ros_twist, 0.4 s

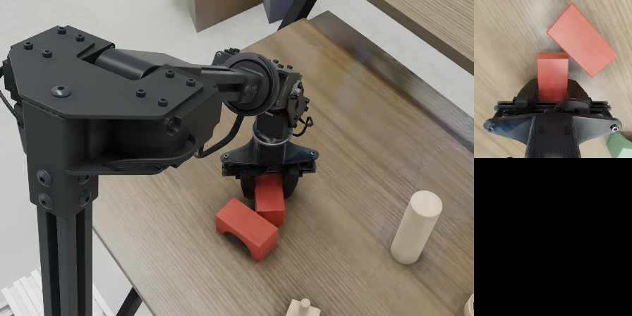R 287 122 22, 0 0 -100, -81 58 1, 30. Camera 21 -159 576, 38 47 -80, 78 -62 0

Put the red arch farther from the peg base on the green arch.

twist: {linear: {x: 0.002, y: 0.018, z: 0.042}, angular: {x: 0.00, y: 0.00, z: 0.19}}
gripper: {position: 0.019}
